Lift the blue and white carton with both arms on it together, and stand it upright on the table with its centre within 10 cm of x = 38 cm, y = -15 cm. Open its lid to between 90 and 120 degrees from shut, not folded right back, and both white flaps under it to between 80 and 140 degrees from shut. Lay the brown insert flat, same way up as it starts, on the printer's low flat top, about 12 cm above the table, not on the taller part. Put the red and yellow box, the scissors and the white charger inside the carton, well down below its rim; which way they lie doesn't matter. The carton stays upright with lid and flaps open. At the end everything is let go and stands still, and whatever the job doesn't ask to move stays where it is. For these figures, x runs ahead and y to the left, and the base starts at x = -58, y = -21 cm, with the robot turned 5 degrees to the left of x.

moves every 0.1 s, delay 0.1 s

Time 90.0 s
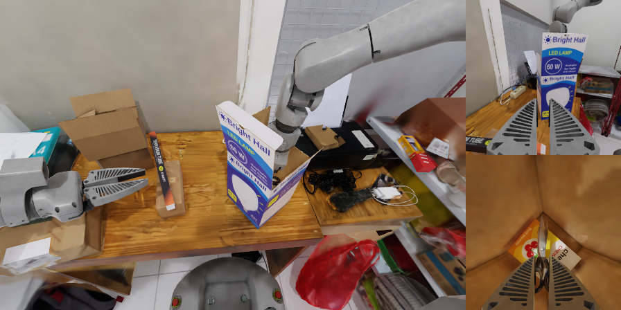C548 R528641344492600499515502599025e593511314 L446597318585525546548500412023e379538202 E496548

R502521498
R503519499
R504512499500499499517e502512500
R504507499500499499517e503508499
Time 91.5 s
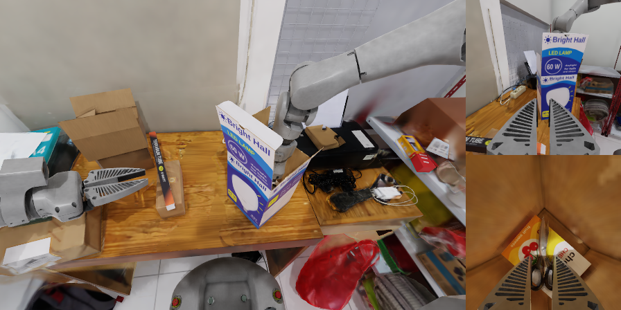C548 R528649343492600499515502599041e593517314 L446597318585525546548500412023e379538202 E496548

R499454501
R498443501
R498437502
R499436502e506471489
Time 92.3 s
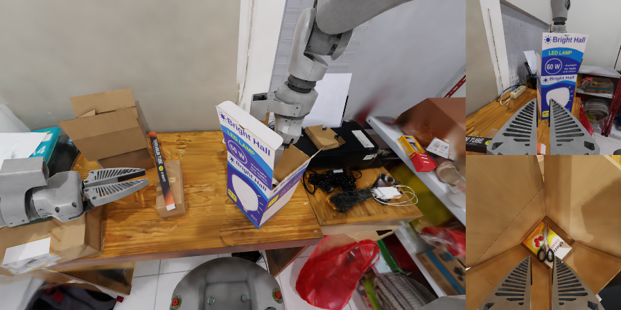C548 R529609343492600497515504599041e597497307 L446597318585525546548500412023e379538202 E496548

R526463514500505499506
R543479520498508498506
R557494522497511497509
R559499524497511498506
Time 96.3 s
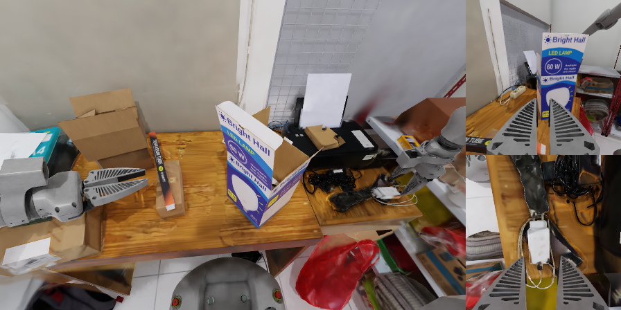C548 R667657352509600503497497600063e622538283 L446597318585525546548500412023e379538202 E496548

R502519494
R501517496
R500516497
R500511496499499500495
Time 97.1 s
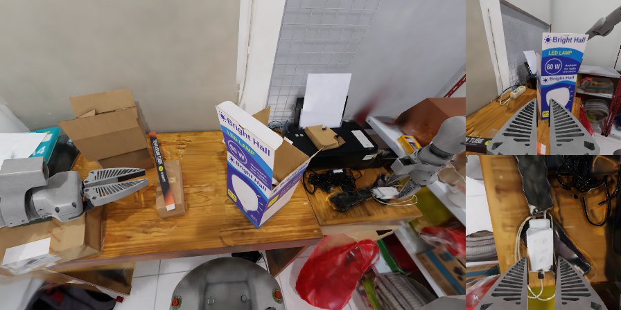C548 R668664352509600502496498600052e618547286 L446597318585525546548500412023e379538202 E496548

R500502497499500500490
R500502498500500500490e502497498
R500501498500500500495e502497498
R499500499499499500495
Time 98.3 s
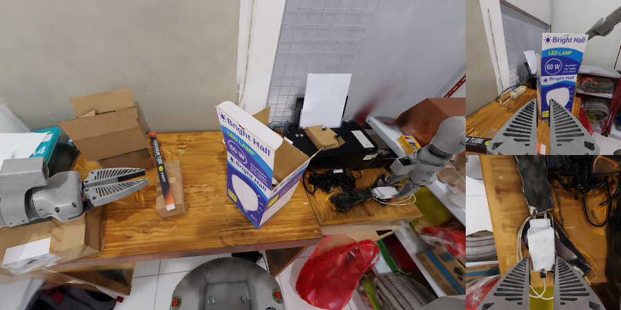C548 R668665352510600502496499600047e618547286 L446597318585525547548500412023e379538202 E496548

hold
hold
R502488499
R504475499
R504461504
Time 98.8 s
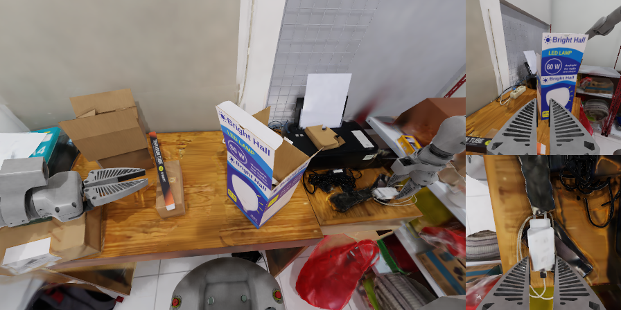C548 R668661350510600500496500600047e620543285 L446597318585525546548500412023e379538202 E496548

R501454508
R487455513
R475458516503500501500
R457459521504499501500
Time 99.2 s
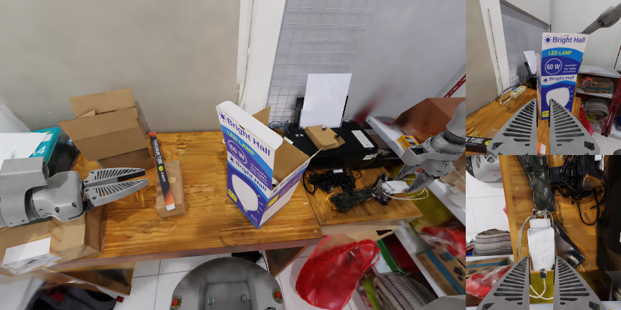C548 R666649350510600499496502600047e624533281 L446597318585525546548500412023e379538202 E496548

R446459522504499500500
R438458526505499501500
R438458526504499501500
R440459523504498500500
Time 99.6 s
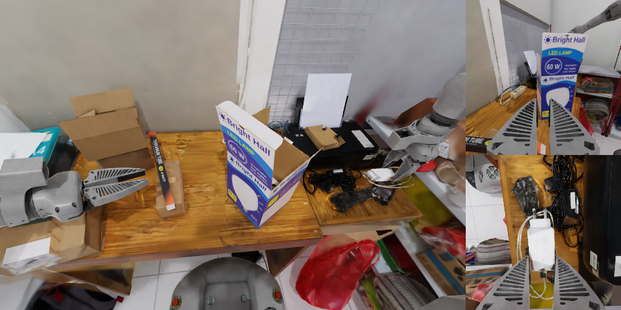C548 R644635355508600500495500600047e626525274 L446597318585525546548500412023e379538202 E496548

R440460522503498500500
R440461522503498500500e495472513
R439460523503498500500e492467519
R441457524504498498500
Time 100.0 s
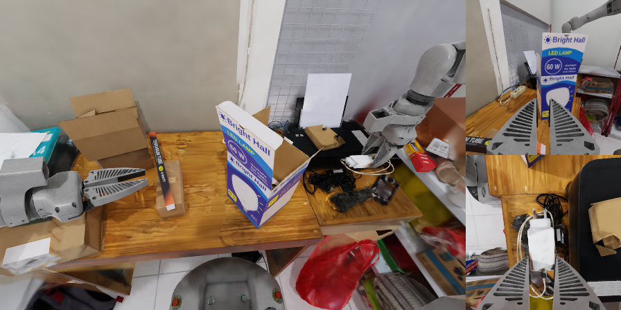C548 R620623359506600501494500600047e625517277 L446597318585525546548500412023e379538202 E496548

R439458524504498499500
R439460521503498499500
R440463519503498499500
R440465516502498499500
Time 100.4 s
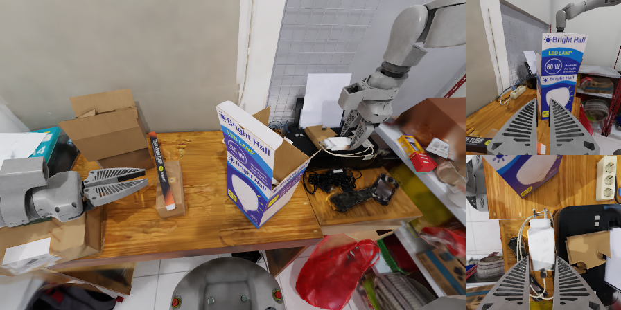C548 R596608367506600504493497600047e619506286 L446597318585525546548500412023e379538202 E496548

R439466514e472469527
R439469506502500500500e472469522
R440468503503501501500
R440471491502503502500
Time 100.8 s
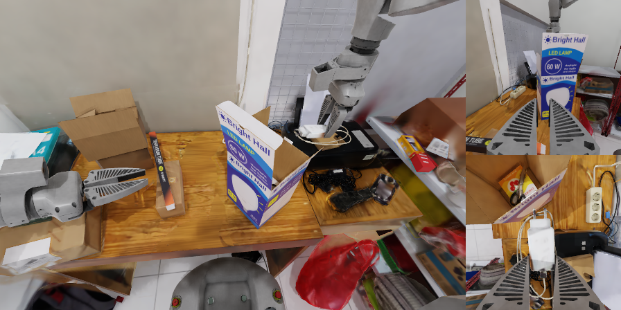C548 R572598368505600503493497600047e610496295 L446597318585525546548500412023e379538202 E496548

R441475481502505502500
R442478474501506502500
R443479472501507503500
R445483471501507503500
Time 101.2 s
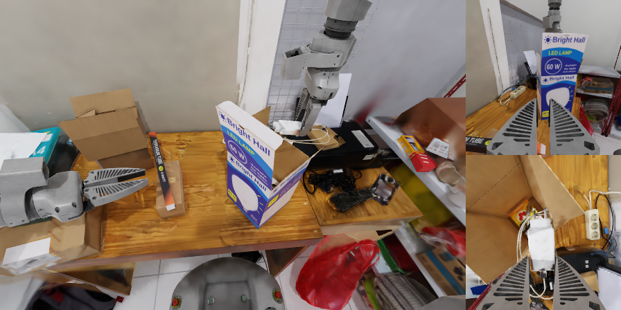C548 R547589358501600502502498600047e601490300 L446597318585525546548500412023e379538202 E496548

R448487470500507503500
R463503479501505501500
R477518488501503500500e486502510
R490528495e493503506
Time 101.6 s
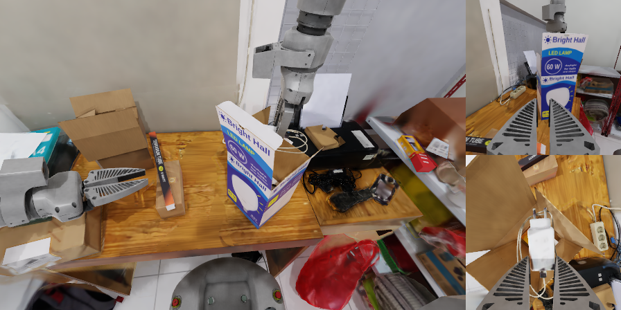C548 R529588347497600501512499599047e594490305 L446597318585525546548500412023e379538202 E496548

R496528504
R498515505
R498505501
R498498503
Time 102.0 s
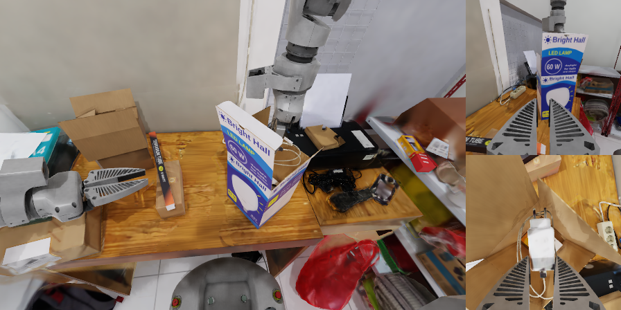C548 R528597346497600501513500599047e592492308 L446597318585525546548500412023e379538202 E496548

R498497503
R498496504
R498496504
R498497504
R499497503
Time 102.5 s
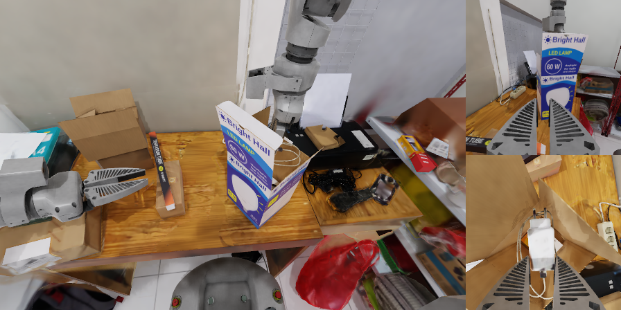C548 R527597346497600501513499599047e593492308 L446597318585525546548500412023e379538202 E496548

R500498503
R501499502
hold
hold
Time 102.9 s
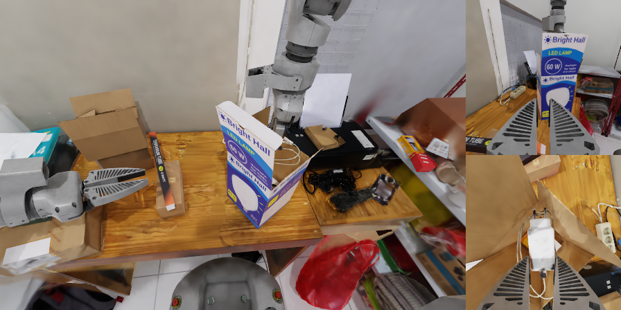C548 R527597347497600502512498599047e593493308 L446597318585525546548500412023e379538202 E496548

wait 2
R500509501501500500500
R500518502502501500500
R500536498
R500548496e499517508
R499555494e498519509
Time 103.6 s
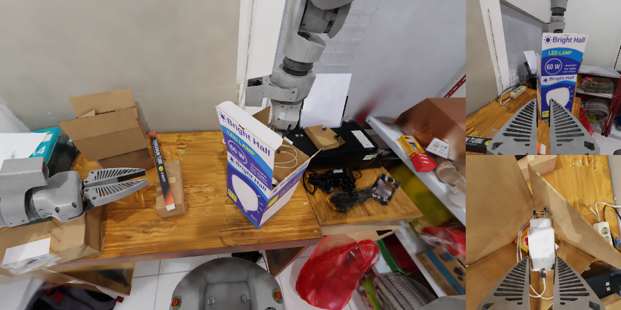C548 R528605349497600505513495599047e593497310 L446597318585525546548500412023e379538202 E496548

R498554496
R499555495
R500556494
R500552494
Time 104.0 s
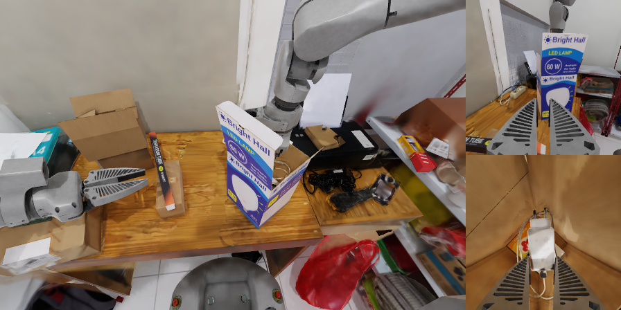C548 R527628348497600505513495599047e592507313 L446597318585525546548500412023e379538202 E496548

R500548496
R501535496
R501524496
R501518499
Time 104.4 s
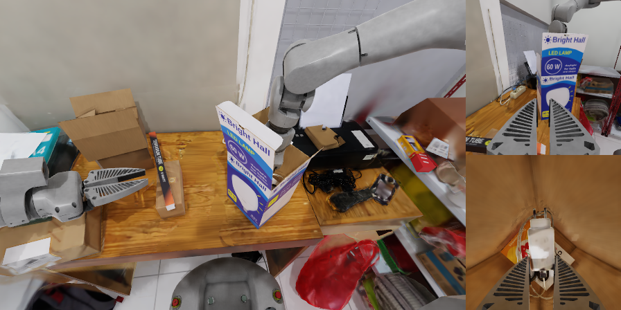C548 R527641347497600504513496599047e591515316 L446597318585525546548500412023e379538202 E496548

R501517499
R502511499499500500518
R502506499499500500518
R501503499500501500512
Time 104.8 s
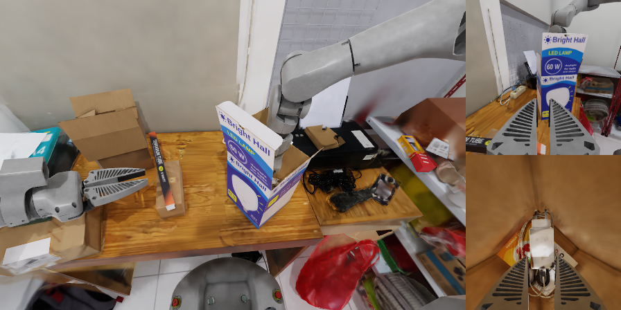C548 R527644348497600504513496599057e590518316 L446597318585525546548500412023e379538202 E496548

R501503499
R501503497
R501503496
R501502497
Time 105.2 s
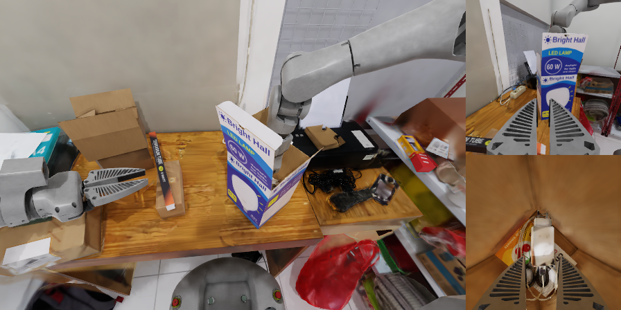C548 R527645348497600505513496599063e590518316 L446597318585525546548500412023e379538202 E496548

R501502498
hold
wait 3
R500489500
R500477500
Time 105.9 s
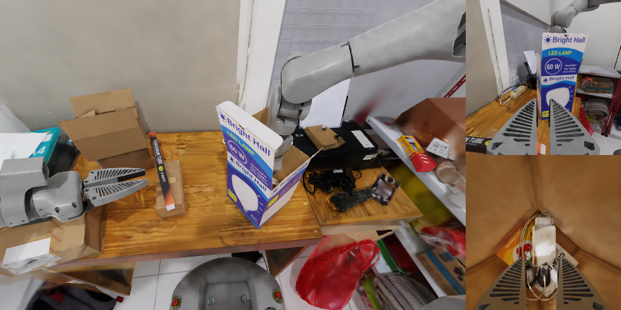C548 R527645347497600504513496599063e590517316 L446597318585525546548500412023e379538202 E496548

R500458502
R498446504
R499439506
R499438506
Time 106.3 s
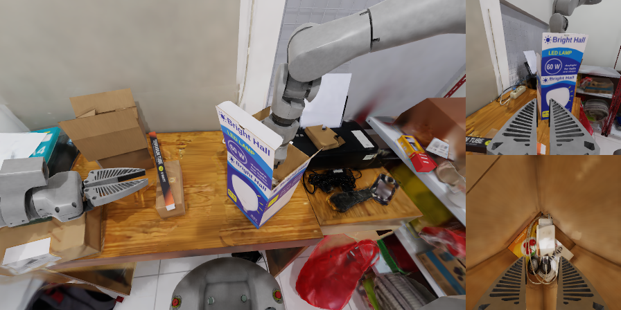C548 R528630346497600503514498599063e592509314 L446597318585525546548500412023e379538202 E496548

R499438506
R499438505
R502440508502499501500
R505442511503499502500
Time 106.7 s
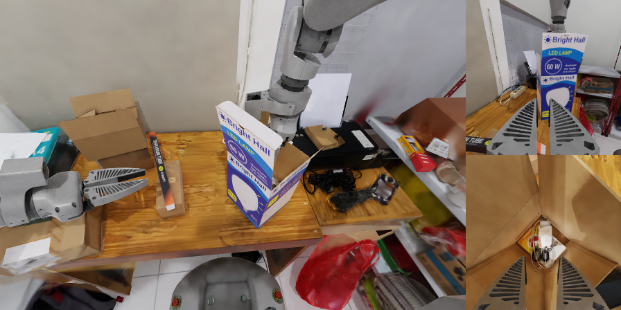C548 R528608346496600502514498599063e594497309 L446597318585525546548500412023e379538202 E496548

R516446517505500506515
R528451524508500509515e544488458
R535456528509500513524e554504450
R537457530510500515517
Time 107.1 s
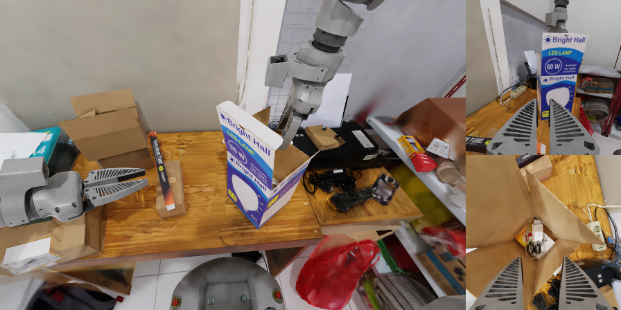C548 R536590352488599508513494599080e605491297 L446597318585525546548500412023e379538202 E496548

R530466524508501513516
R521473519507500510509
R510484512504500505505
R503491506502500502500
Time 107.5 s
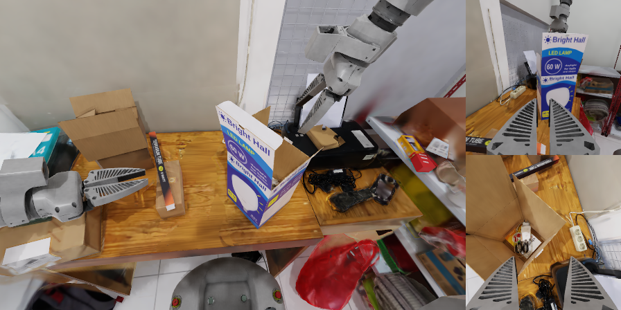C548 R547580359474595516515487598099e619497283 L446597318585525546548500412023e379538202 E496548

R501496502
R501496502
R501497503
R501497503
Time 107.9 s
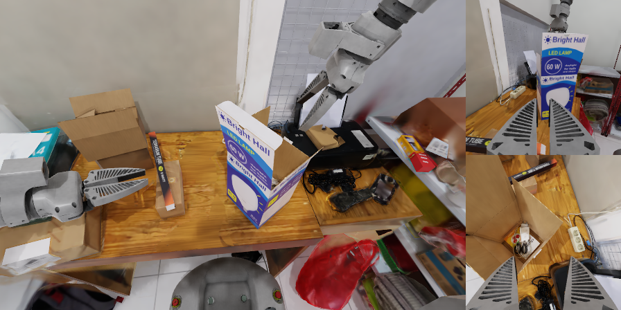C548 R547579360473595517515487598099e620498282 L446597318585525546548500412023e379538202 E496548

R501498502
R501498501
hold
hold
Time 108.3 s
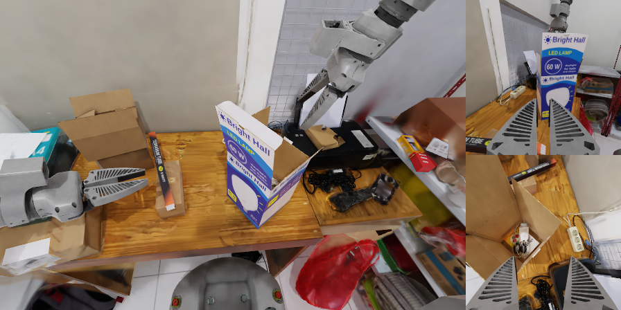C548 R548578360473595517515486598099e620498281 L446597318585525546548500412023e379538202 E496548

hold
hold
hold
hold
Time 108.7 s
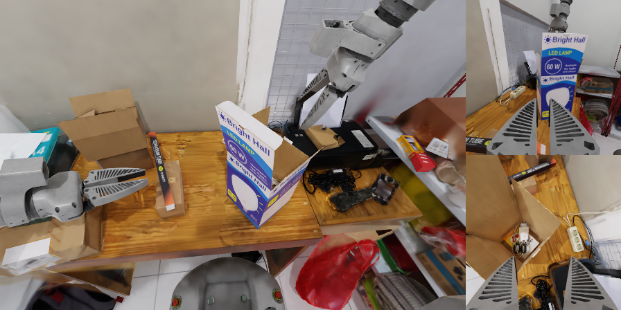C548 R548578361473595518515486598099e620498281 L446597318585525546548500412023e379538202 E496548

hold
hold
hold
hold
